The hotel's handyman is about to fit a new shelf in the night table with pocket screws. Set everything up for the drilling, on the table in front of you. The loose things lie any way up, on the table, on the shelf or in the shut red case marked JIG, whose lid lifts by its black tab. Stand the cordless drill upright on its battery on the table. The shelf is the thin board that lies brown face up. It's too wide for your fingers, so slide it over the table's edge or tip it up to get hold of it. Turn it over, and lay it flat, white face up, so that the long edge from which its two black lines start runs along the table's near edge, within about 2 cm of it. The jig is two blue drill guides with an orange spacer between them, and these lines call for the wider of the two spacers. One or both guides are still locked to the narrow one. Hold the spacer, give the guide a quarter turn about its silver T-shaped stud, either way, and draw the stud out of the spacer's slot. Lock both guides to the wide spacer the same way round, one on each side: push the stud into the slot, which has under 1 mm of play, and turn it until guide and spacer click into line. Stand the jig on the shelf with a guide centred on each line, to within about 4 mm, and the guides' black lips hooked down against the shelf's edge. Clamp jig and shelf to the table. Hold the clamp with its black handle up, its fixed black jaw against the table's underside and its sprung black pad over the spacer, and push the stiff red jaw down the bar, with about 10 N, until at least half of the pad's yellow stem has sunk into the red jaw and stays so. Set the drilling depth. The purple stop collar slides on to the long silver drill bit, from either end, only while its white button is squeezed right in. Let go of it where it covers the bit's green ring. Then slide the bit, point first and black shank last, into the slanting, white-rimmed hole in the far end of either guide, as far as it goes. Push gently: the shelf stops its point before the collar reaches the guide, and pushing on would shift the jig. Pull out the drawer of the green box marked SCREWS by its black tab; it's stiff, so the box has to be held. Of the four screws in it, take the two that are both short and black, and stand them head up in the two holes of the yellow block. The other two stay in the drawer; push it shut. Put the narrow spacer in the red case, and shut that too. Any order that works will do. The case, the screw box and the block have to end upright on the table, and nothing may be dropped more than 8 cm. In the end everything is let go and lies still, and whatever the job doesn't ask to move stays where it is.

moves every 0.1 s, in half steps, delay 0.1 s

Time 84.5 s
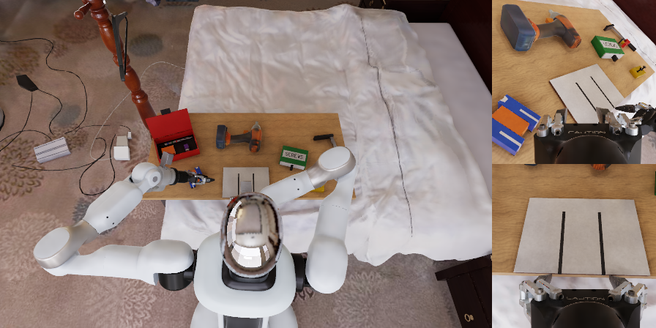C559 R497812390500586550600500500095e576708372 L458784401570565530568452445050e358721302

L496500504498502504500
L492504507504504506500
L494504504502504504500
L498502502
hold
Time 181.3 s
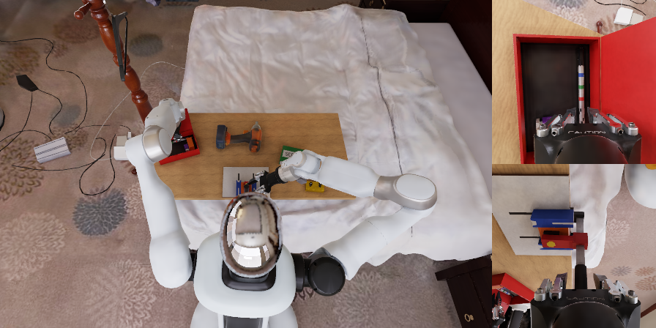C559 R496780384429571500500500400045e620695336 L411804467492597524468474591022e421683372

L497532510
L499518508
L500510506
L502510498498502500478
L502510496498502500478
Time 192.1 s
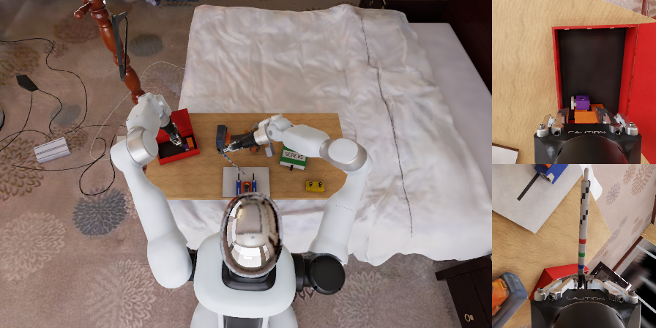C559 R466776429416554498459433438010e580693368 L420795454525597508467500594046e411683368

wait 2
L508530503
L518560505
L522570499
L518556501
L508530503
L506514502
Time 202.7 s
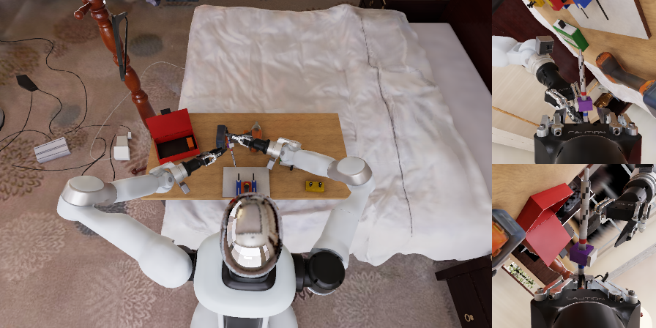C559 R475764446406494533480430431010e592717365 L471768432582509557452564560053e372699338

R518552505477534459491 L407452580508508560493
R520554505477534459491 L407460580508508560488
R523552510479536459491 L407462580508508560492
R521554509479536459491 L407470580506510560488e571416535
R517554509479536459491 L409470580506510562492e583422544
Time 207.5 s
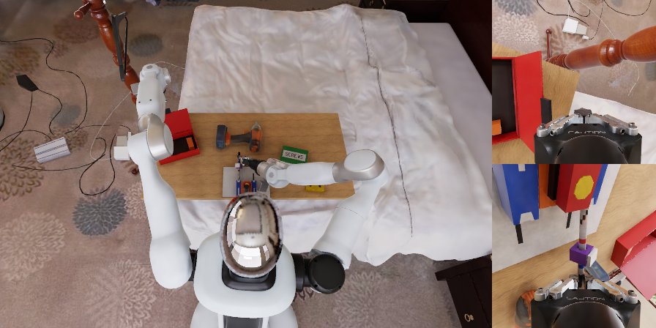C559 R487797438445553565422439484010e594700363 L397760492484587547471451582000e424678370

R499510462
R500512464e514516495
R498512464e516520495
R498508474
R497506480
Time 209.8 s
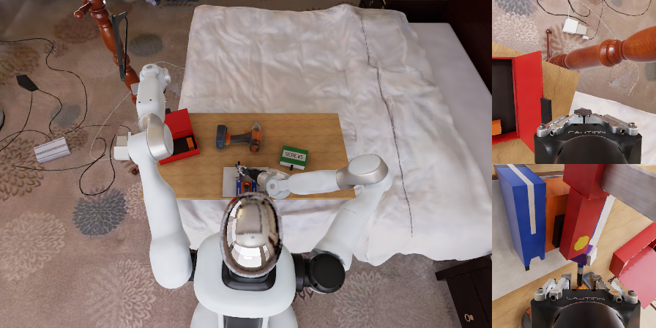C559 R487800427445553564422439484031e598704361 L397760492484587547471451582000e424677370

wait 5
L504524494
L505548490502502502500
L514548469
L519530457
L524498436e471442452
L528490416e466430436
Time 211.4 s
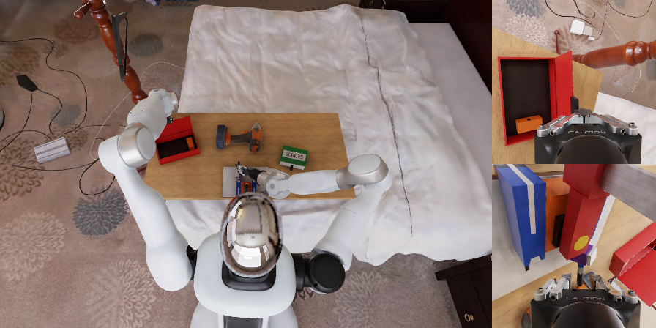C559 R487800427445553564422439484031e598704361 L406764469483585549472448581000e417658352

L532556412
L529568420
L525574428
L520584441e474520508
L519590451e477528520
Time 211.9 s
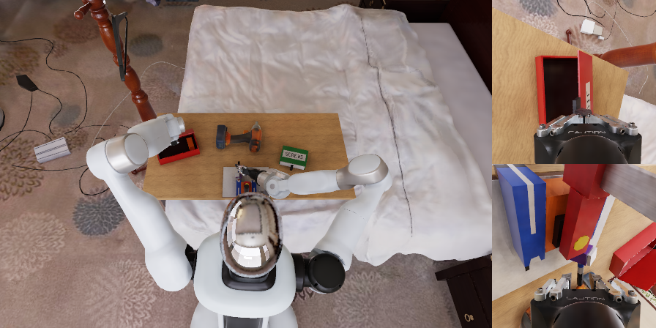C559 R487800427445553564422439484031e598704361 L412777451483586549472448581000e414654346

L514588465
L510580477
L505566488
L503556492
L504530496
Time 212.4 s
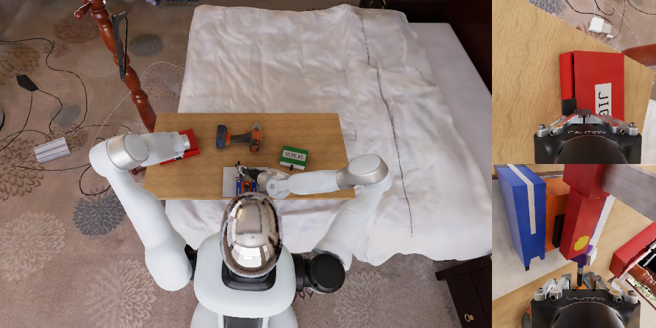C559 R487800427445553564422439484031e598704361 L414797444484586548472449582000e410662352

L502512498
L501510492
L501510492
L501510492
L501510492
L501510492
L501510492
L501510492
L501510492
L501510492
L501510492
L501510492
R519482479 L506474494498496496514
R537464457 L508440493498494494506
R561444454 L525424510503478486506
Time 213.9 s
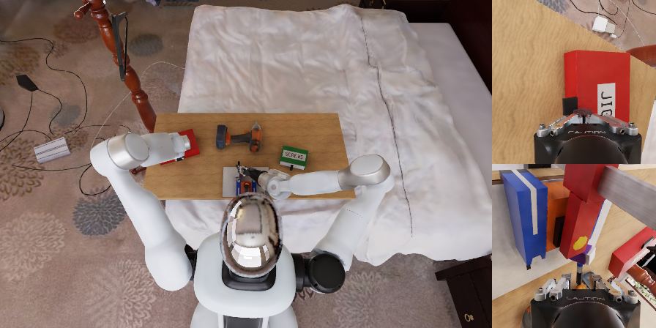C559 R489798424445553564422439484031e601703358 L415796443484587547470451582004e410662352

R573434459 L541436517504460476500
R584426466e589468396 L558446524504452468508
R584424468e588476382 L560446530506448466508e532482500
R584422470 L560452532506446468513e553478506
R584420472 L556456530504446472509
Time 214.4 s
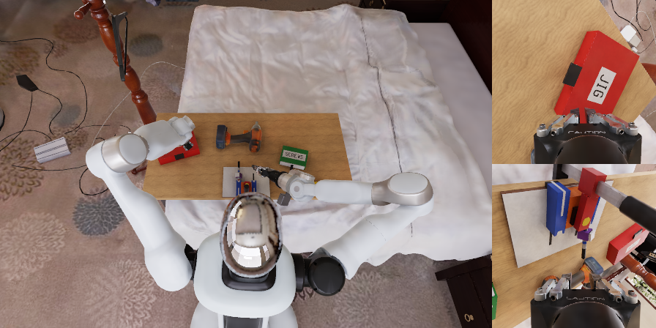C559 R508781415445554564422439484031e620694336 L427783446489590542429463560013e412658349

R553450484 L556466528502444470512
R518480499 L558474526500446470508e547494517
L558480526500446472512e555494520
L554482528500444474509
L556490526498442472513
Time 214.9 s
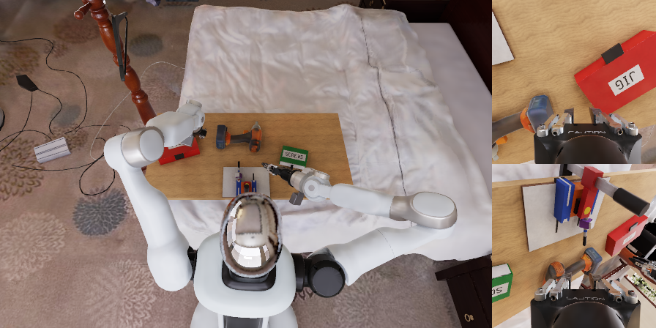C559 R516773412445553564422439484031e628693321 L442777451494593537402488515030e422656353

L558492526498444472509
L558498526498444474512e512526527
L558502526496442474508e500534532
L562508524494442472512
L562508526494442474509
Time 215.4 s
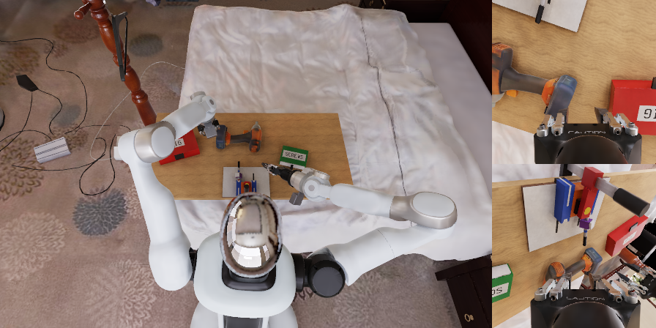C559 R516773412445553564422439484031e628693321 L457777456500595532409513461047e427662359

L562514524492442476512
L562518524492442476508e507548538
L560526524492442476513e503556540
L564532522490442475510
L562538522491442479513
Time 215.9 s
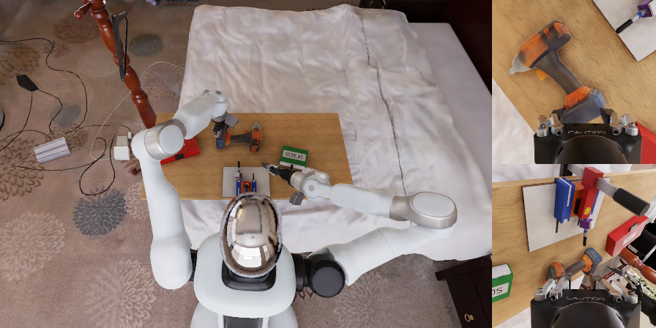C559 R517773412445553564422439484031e628693321 L472783461505596526447525419064e431673368

L564542524491440479508
L563548520489440479511e521574537
L562552522489442479508e521580537
L543530513493466486505
L517506507498492496500
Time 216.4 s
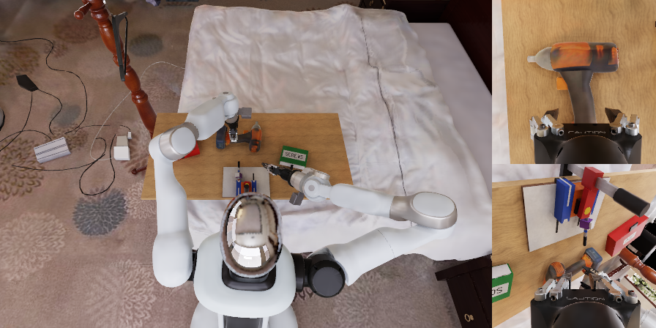C559 R517773412445553564422439484031e628693321 L486794466510597521496521402079e436687377

L502492506
L502496502
hold
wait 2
L506528506500496500500
L509556511500494500500
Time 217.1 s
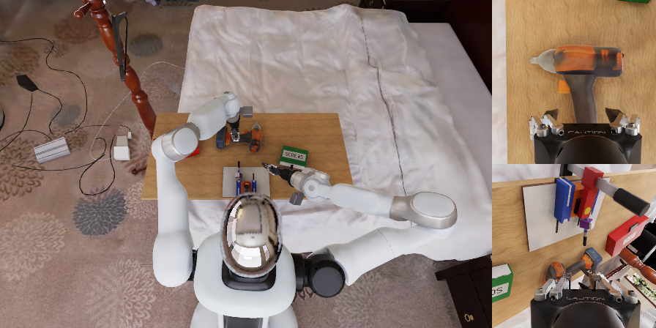C559 R517773412445553564422439484031e628693321 L487795467511597520500521402081e437689377

L509564509
L505550512
L513528513502498500486
L521522509502498500486
L518508505500500500460
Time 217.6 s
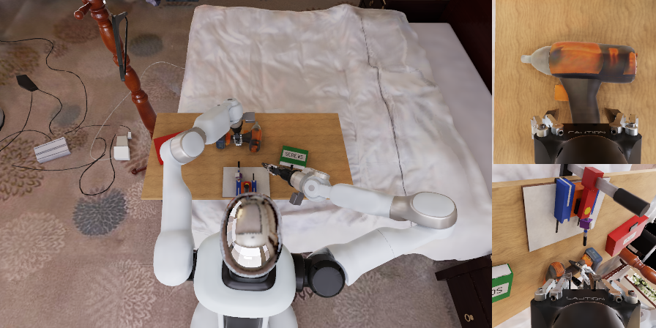C559 R517773412445553564422439484031e628693321 L490807469510597521503520402077e441698380

L506502504500500500460e498514502
L498498504500498500460e492508501
L498500502500498500460
L498500502500500500460
L498500502500500500460
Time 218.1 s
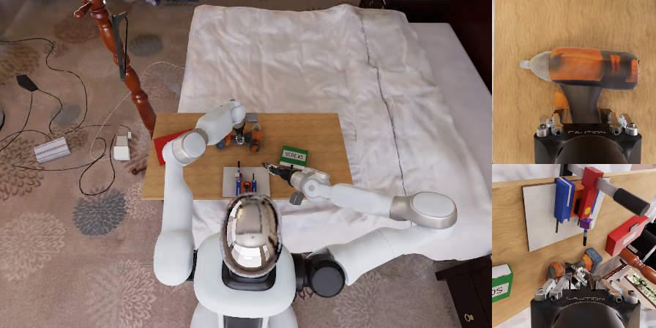C559 R517773412445553564422439484031e628693321 L492808470510597521503521402056e443701381

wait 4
L498488502
L498476502
L498464502
L502454506
L503444514506500498490
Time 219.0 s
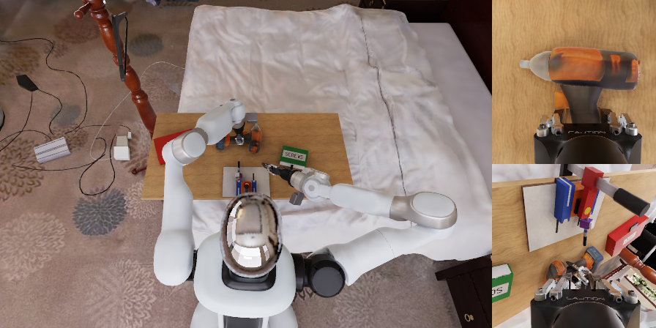C559 R517773412445553564422439484031e628693321 L492807468509598518503518402056e442699381

L503440518506498496490
L503434516508498493490
L505428514507498489490
L507424516509496485490e453468487
L507426516511494483490e447472486
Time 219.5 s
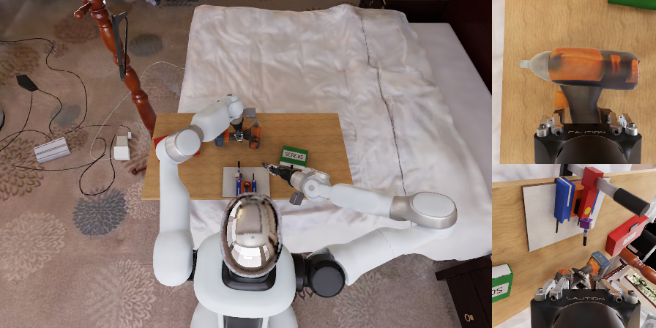C559 R517773412445553564422439484031e628693321 L491798468513597520505520402056e437694379

L509428513514492475490
L511428509516490467490
L509432507516490463490
L511436507516490463490
L517436507518490463490e426490467
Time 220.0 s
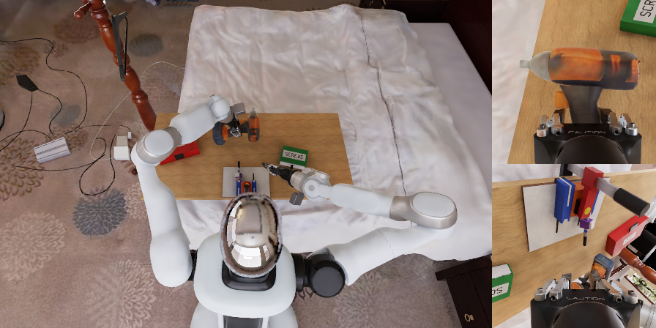C559 R517773412445553564422439484031e628693321 L491788469532589532520526406056e418692374

L518434507518490463490e432492467
L512438505518492465490
L509442507518490465490
L515444507518490463490
L520446503516490463490
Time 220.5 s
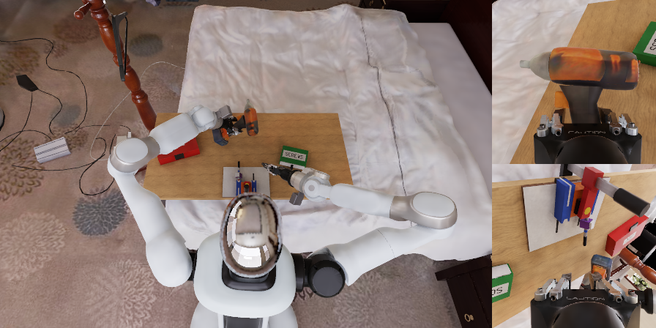C559 R517773412445553564422439484031e628693321 L491780470551573546537530412056e401695367

L518446505518490463490
L517444507520490463490
L515446507517490461490
L516446505517492461490
L514448505518490463490
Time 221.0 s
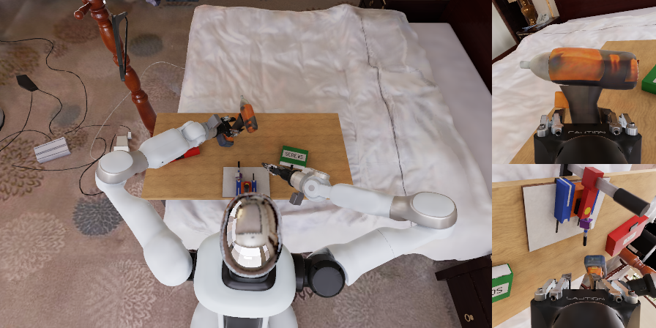C559 R517773412445553564422439484031e628693321 L492775470564550559554526420056e389705361

L513448507518490463490
L512450505519490461490
L512450505519490461490
L510454505518490463490e498532500
L510454505518490463490e506532506
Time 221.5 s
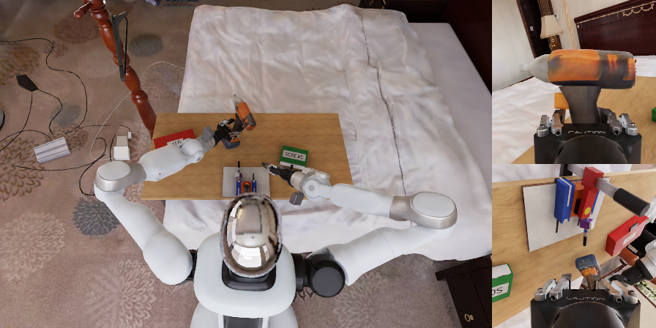C559 R517773412445553564422439484031e628693321 L492773470568523570568517429056e385716358

L510460505520490463490
L512470503518490463490
L510474505518490465490
L507472508518492467490
L507474508513496479490e508558497
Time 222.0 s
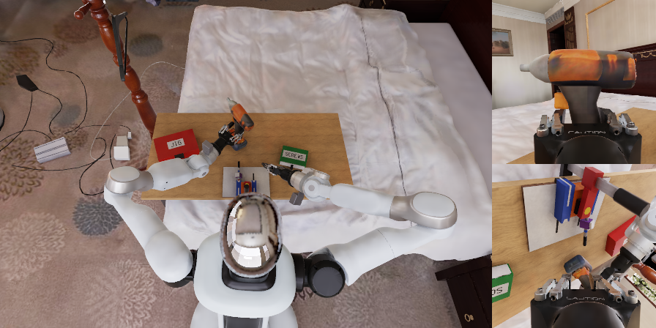C559 R517773412445553564422439484031e628693321 L492773470563496577578504437056e388727360

L507476508509498489490e499546488
L503470508507498491490
L502476506508500493490
L504482506506500496490
L504486504506500496490e499534488
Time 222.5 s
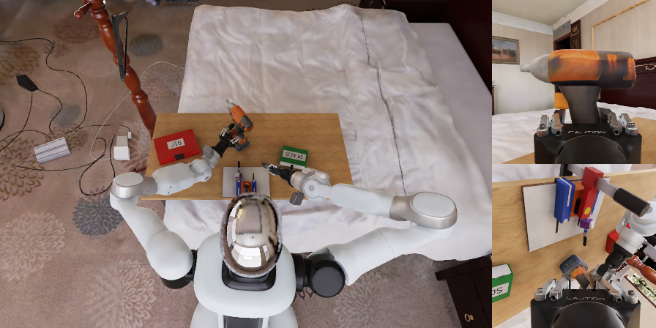C559 R517773412445553564422439484031e628693321 L492775471561490578579501439056e389736359

L504484504e497530486
L502484502
L506484502
L506484500
L506484500
L506484500
L504486500
L504486500
L504486500
L504486502
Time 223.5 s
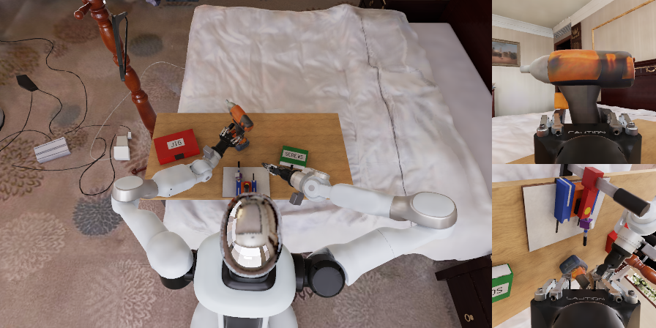C559 R517773412445553564422439484031e628693321 L492775471561488578579501439056e389740358

L502488502
L500488502
L498490502
L498492502
L498494502
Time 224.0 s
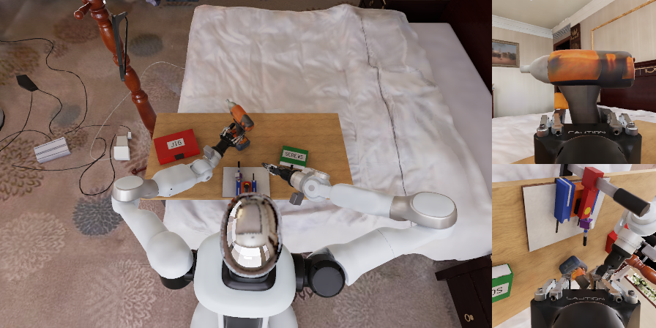C559 R517773412445553564422439484031e628693321 L493774471561488578579501438056e389740358

hold
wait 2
L498506500
L498512500
L498516500
L502522498e499532486
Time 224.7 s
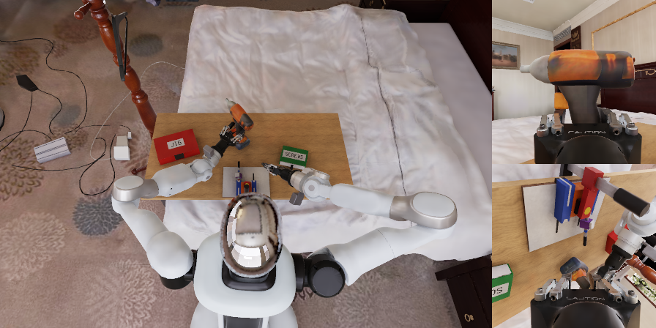C559 R517773412445553564422439484031e628693321 L493773471561486578579501439056e389740358

L504524498e499538484
L500522498
L496516502
L500514500
L500514498
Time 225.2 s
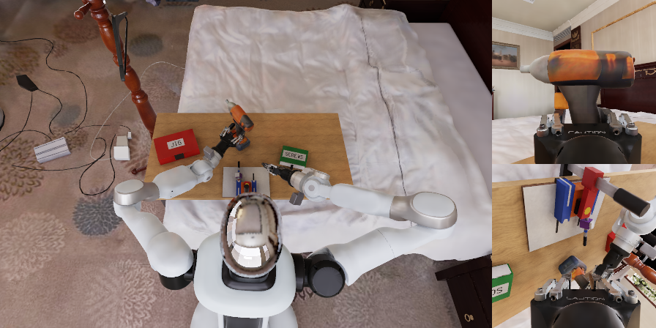C559 R517773412445553564422439484031e628693321 L493775471561486578579501439056e389745356

L500514498
L500514498496500502535
L500514498498500502535
L500512498498500500531
L498510500498500500513
L500508500
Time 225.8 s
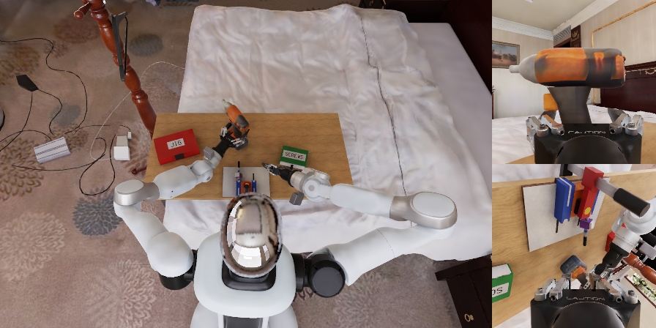C559 R517773412445553564422439484031e628693321 L493776471561486578579501439088e389745356

L500508500
L500508500
L500506500
L500506500
L500506498
L500506498
L500506498
L500506498
L500506498
L500504498
L500504498
L500504498
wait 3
L485504491
L471506482
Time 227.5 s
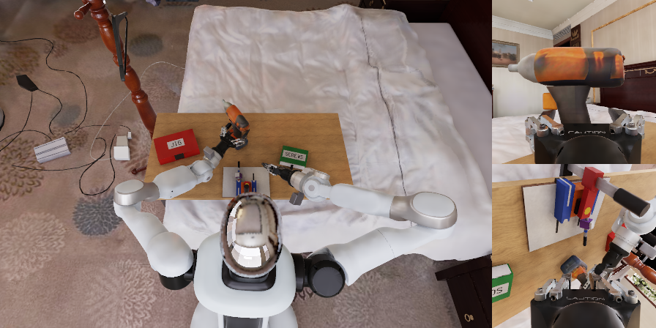C559 R517773412445553564422439484031e628693321 L493776471561487578579501438089e389745356

L459506463
L460502447e454504449
L458482439e446498438
L456460439
L462426446
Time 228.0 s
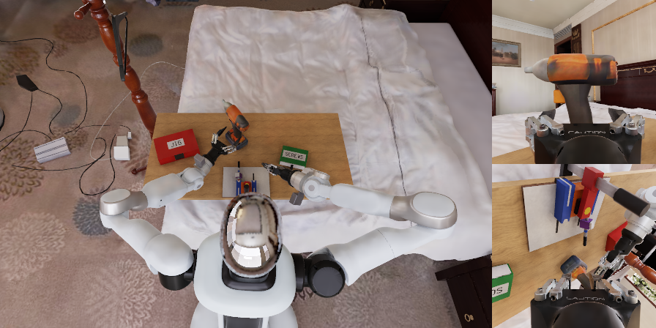C559 R517773412445553564422439484031e628693321 L482775460561488578579501439089e379744346

L471412450
L484434473
L497472488
L504498498
hold
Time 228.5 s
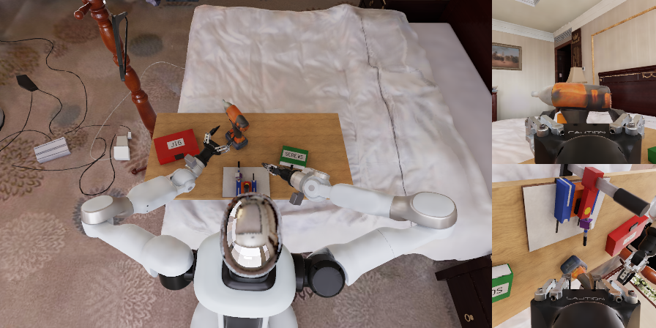C559 R517773412445553564422439484031e628693321 L477763453561487578579501439089e371737336

hold
hold
hold
hold
hold
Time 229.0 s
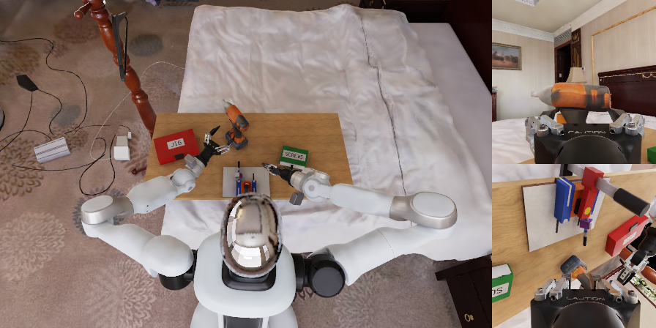C559 R517773412445553564422439484031e628693321 L477763453561487578579501438089e371737336

hold
hold
hold
hold
hold
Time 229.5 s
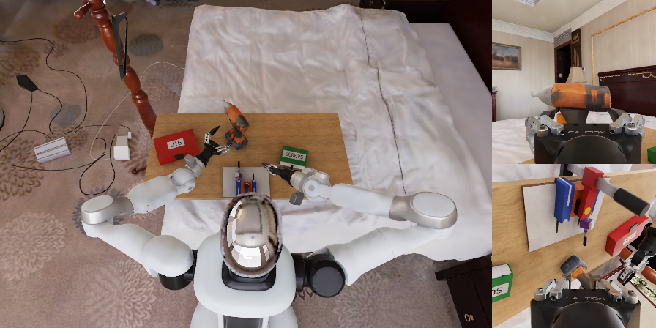C559 R517773412445553564422439484031e628693321 L477763453561487578579501438089e371737337

hold
hold
hold
hold
hold
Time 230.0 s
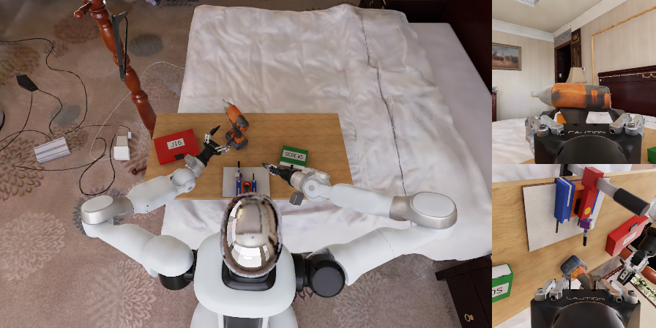C559 R517773412445553564422439484031e628693321 L477763453561487578579501438089e371737337

done
